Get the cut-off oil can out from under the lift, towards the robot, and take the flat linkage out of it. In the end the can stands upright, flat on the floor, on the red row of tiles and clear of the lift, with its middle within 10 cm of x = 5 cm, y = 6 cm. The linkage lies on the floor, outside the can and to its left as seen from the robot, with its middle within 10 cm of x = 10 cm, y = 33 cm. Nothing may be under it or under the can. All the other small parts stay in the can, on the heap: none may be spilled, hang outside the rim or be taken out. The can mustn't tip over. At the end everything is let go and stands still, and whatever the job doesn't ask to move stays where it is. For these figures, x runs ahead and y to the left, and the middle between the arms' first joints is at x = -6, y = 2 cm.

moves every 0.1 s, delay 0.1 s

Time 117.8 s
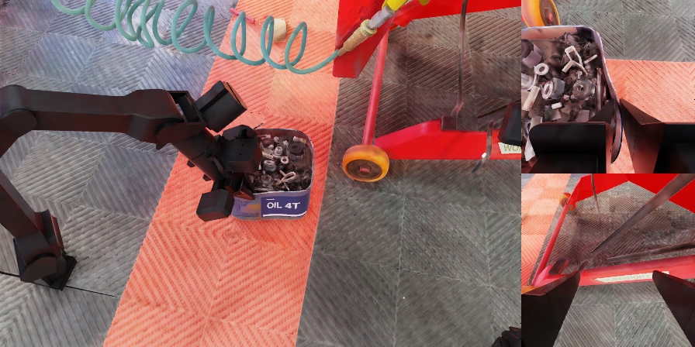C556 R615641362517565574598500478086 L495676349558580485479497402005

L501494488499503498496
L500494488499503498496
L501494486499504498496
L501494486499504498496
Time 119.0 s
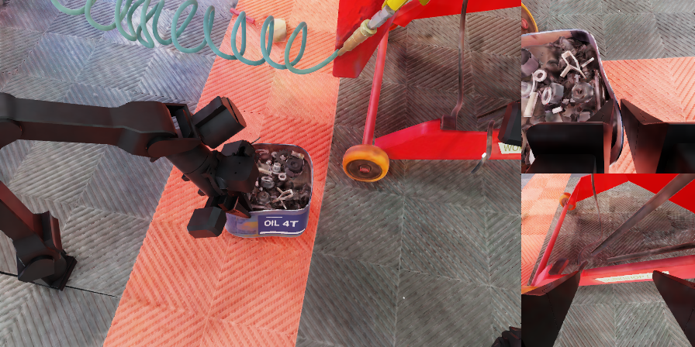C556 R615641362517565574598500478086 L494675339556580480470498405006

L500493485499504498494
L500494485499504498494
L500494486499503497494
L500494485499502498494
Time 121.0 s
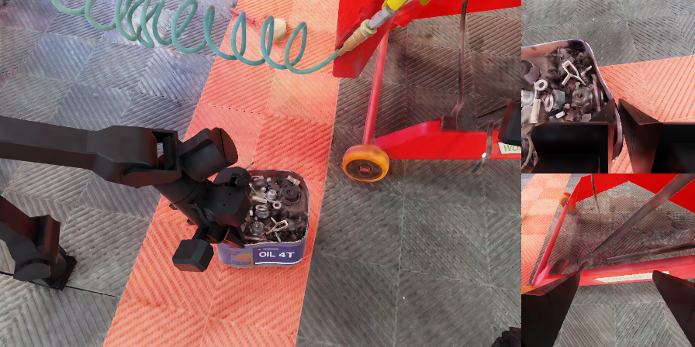C556 R615641362517565574598500478086 L491673324557579476464498407003

hold
hold
hold
L501500500500500500518
L500500500500500500518
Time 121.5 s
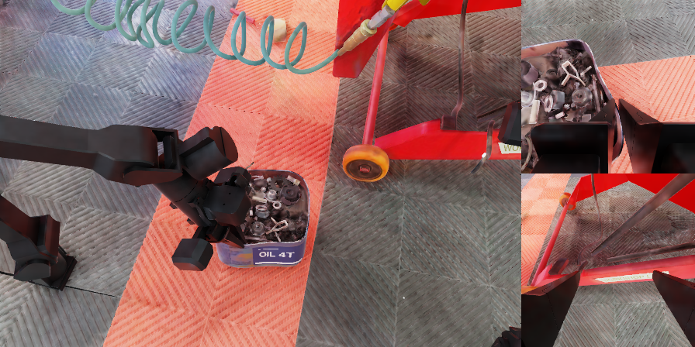C556 R615641362517565574598500478086 L491673324557579475463497407004

L501500500500500500515
L500501502
L500500502
hold
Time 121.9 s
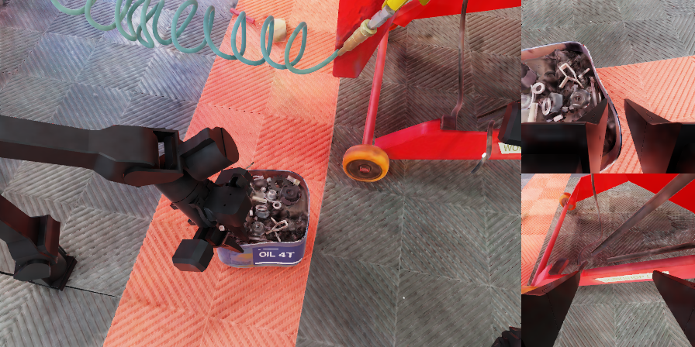C556 R615641362517565574598500478086 L492673323557578474462497407019

hold
hold
L499496500
L500490500
L500486500
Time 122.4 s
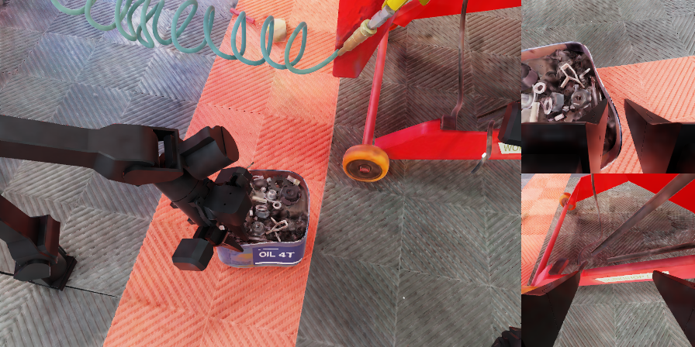C556 R615641362517565574598500478086 L492671324556579475463497407019

L500486501
L500491501
L500497500
hold
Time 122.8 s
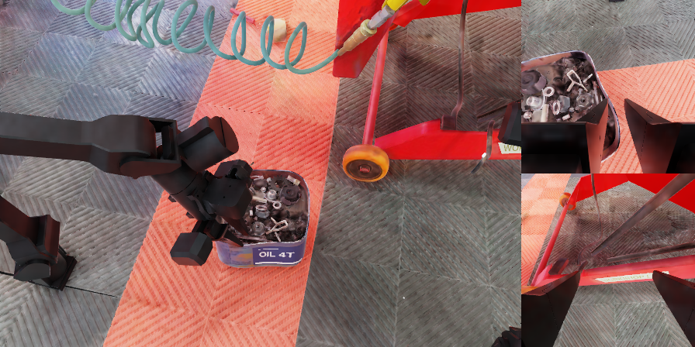C556 R615641362517565574598500478086 L492668324557578475462497407019

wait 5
L501500501
L503499505503501502500
L506499511506502505500
L508498517509504507500
L508499522511506510500
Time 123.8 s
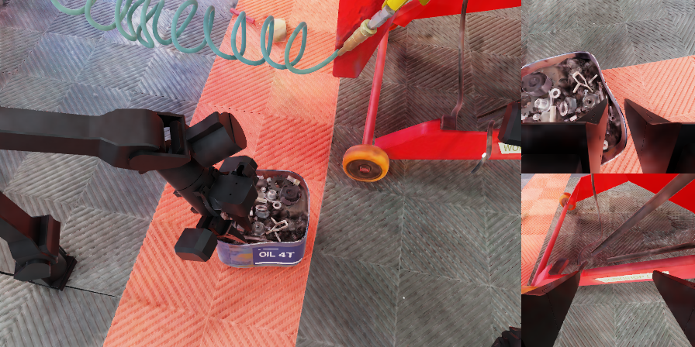C556 R615641362517565574598500478086 L494667327551583478460501408019

L508499525512508512500
L507500528512509513500
L505500529512510514500
L503501529511511516500
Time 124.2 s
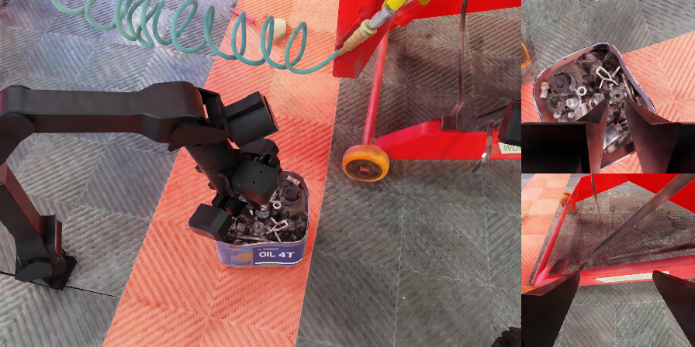C556 R615641362517565574598500478086 L497666338533593487447507415019

L500501528510512516500
L498501527509513515500
L496501525507513515500
L495501522505512514500
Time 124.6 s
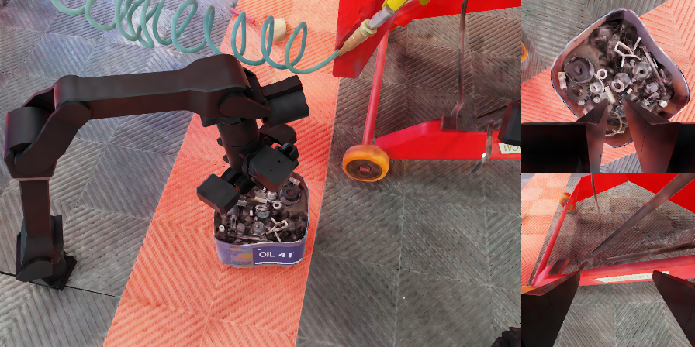C556 R615641362517565574598500478086 L497666349511599494432503427019

L494501517503510512500
L495501513503507508500
L497501508502504505500
L499501504
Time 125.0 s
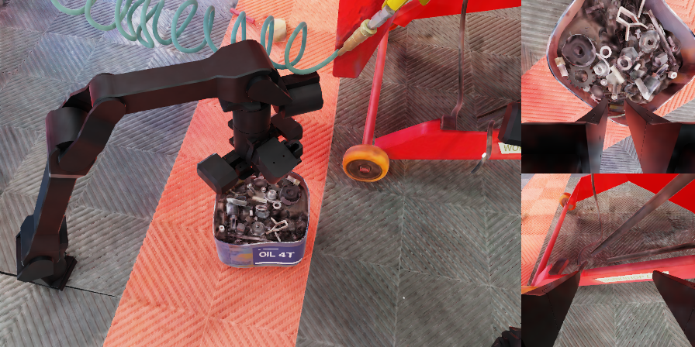C556 R615641362517565574598500478086 L495667355498600497424497435019

hold
hold
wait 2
L499504500500502500500
L499507499
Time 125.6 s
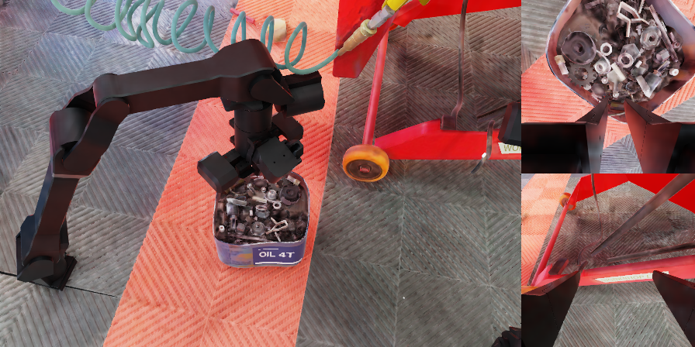C556 R615641362517565574598500478086 L495667355497600497424496435019

L500508499499502500500
L500506500
L500506499
L499506499500501500500
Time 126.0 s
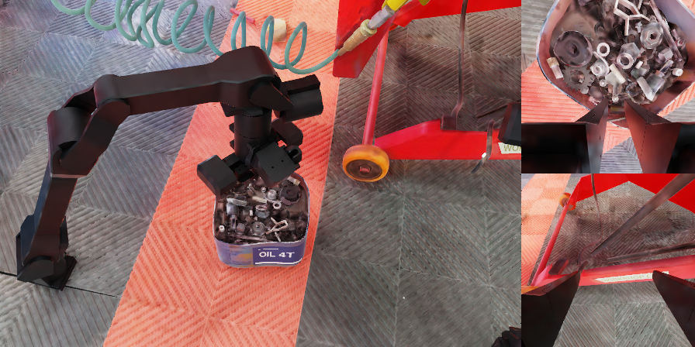C556 R615641362517565574598500478086 L495670354497600496423496437019

L500504499
L500504500500501500500
L501504500
L500505500500501500500
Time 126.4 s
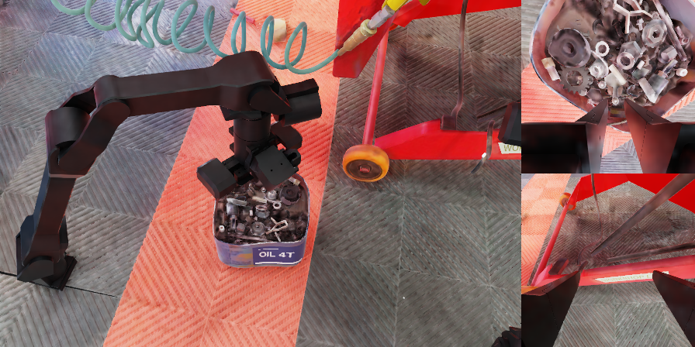C556 R615641362517565574598500478086 L495672354498600496422496438019

L499505500
L499504499
L500503499
L500504499
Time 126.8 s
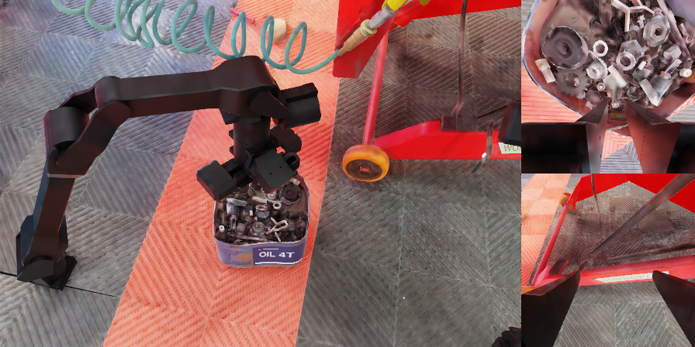C556 R615641362517565574598500478086 L495674354497600496421496438019

L500505500
L500505500
L500503500
L500501500500501500481
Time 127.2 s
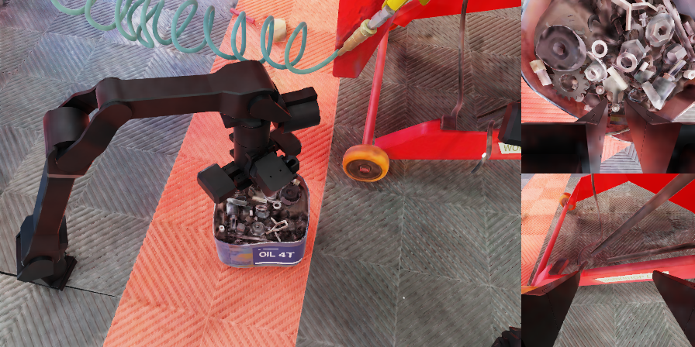C556 R615641362517565574598500478086 L495675354498600496421496438019

L500500500500501500481
L500500500500500500494
L500500500500500500495
L500501500500500501495
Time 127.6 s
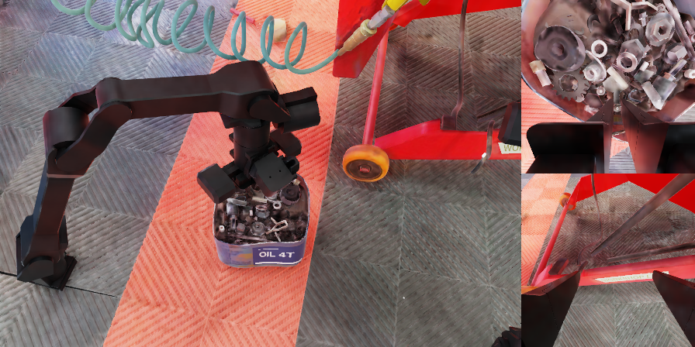C556 R615641362517565574598500478086 L495675354498600496421496439006

L500500500500500500495
hold
hold
hold
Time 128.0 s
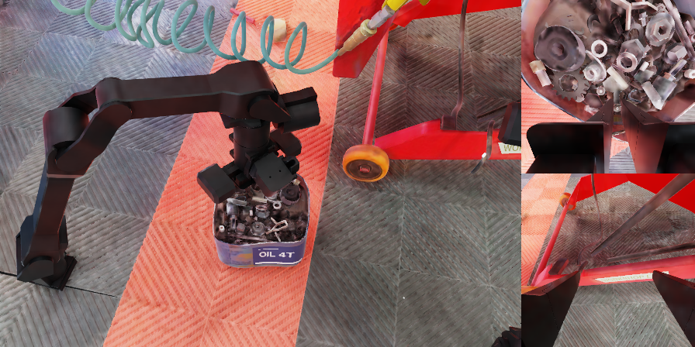C556 R615641362517565574598500478086 L495675354498600496421496439006

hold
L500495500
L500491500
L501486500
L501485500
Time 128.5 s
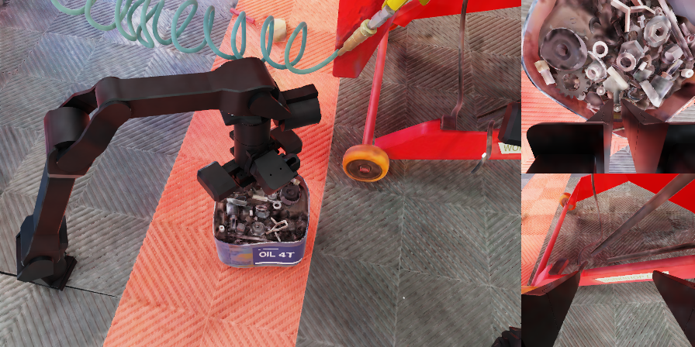C556 R615641362517565574598500478086 L495673354497600496421495439006

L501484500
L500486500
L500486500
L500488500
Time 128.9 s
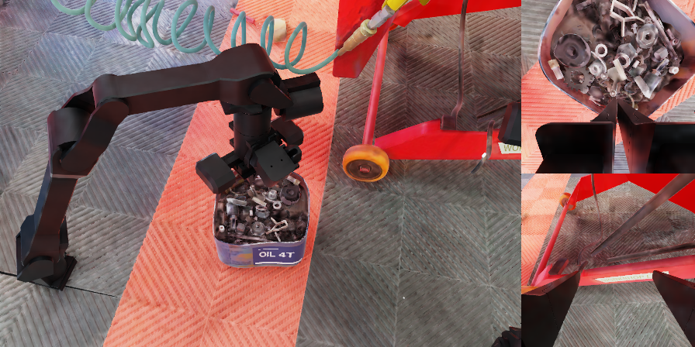C556 R615641362517565574598500478086 L495667354497600496421496439000

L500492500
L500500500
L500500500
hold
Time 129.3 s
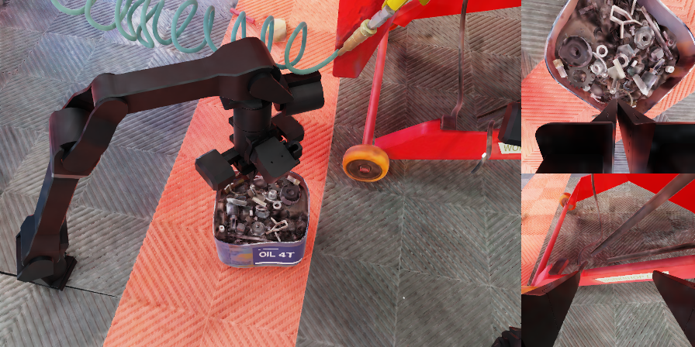C556 R615641362517565574598500478086 L495666354497600496421496439000

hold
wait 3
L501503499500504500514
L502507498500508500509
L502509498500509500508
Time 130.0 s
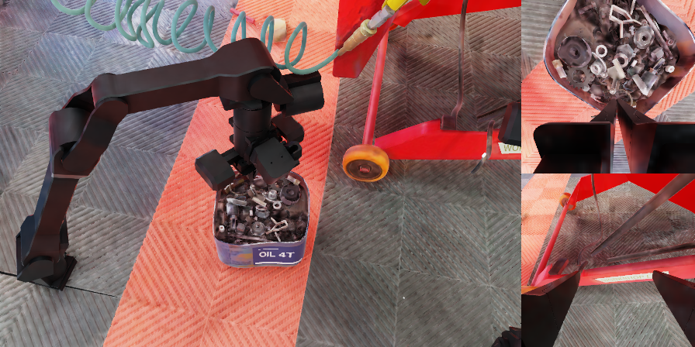C556 R615641362517565574598500478086 L495667354497600496418496443014

L502508498500507500504
L501506499500506500513
L501506499500506500500
L501506499500505500500
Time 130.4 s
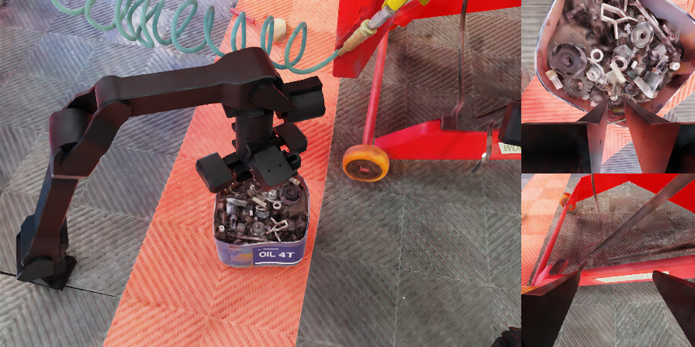C556 R615641362517565574598500478086 L496670353497600496413496450017

L501504498500504500500
L501504499500504500500
L501504499500504499500
L501504499500503499500
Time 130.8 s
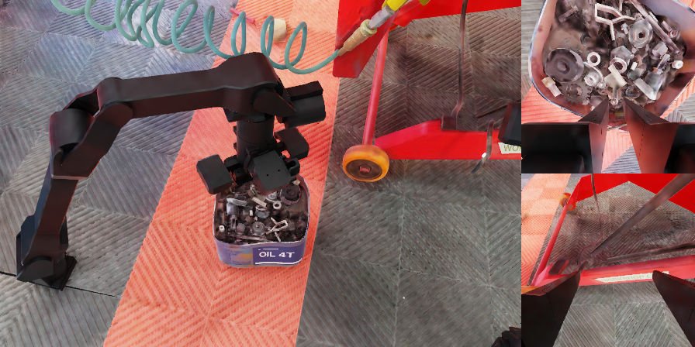C556 R615641362517565574598500478086 L496672353497600496411496455016

L501504500
L500504500
L500505499
L500504500
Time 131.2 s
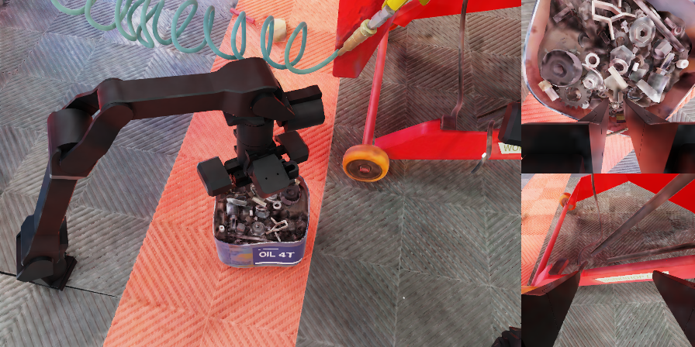C556 R615641362517565574598500478086 L496673353497600496410496456016

L500504500
L500505500
L500503500
L500501500500501500484
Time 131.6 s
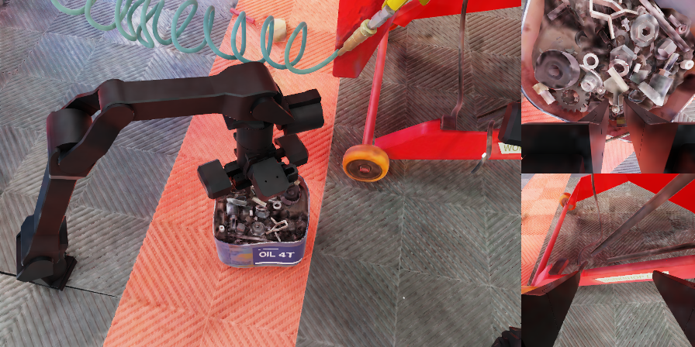C556 R615641362517565574598500478086 L496675353497600496410496456016

L500500499500501500484
L500500499500500500494
L500500500500500500494
L501500500500500500494
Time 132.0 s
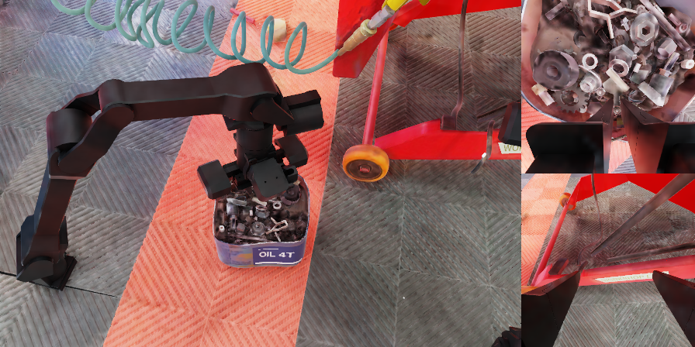C556 R615641362517565574598500478086 L496675353498600496410496457006

hold
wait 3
L499495500
L499490500
L500486500
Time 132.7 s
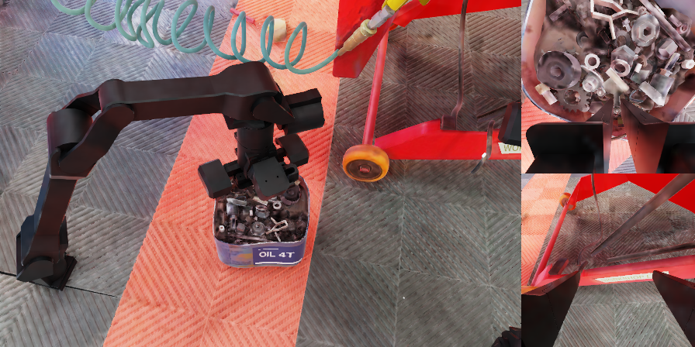C556 R615641362517565574598500478086 L496673353498600497410497457006

L501485500
L501485499
L500486500
L500488499
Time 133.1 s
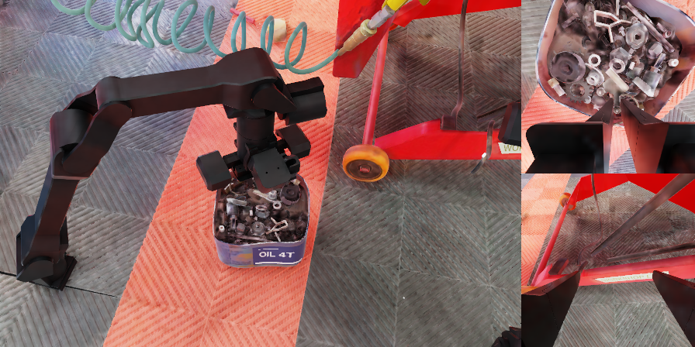C556 R615641362517565574598500478086 L496667353498600496410496457006

L500488500
L500492500
L500497500
hold
